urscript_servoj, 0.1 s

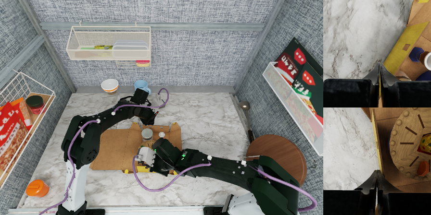R joints 56 86 48 -15 -12 -20, 181 -4 70, 17 59 -79, 98 -20 6, 0. L joints -28 125 98 -29 23 25, 440 14 74, 28 -59 -76, -88 -48 5, 0. Camera -76 -17 806, 65 -2 -76, -2 -100 1
servoj([0.9730, 1.5002, 0.8309, -0.2601, -0.2029, -0.3503]) # right
rq_move(255) # right
servoj([-0.4952, 2.1869, 1.7096, -0.5003, 0.4018, 0.4332]) # left
rq_move(255) # left

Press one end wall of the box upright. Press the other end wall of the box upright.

servoj([0.9878, 1.4719, 0.8016, -0.2349, -0.1799, -0.3573]) # right
servoj([-0.4863, 2.2139, 1.7547, -0.5559, 0.4359, 0.4403]) # left
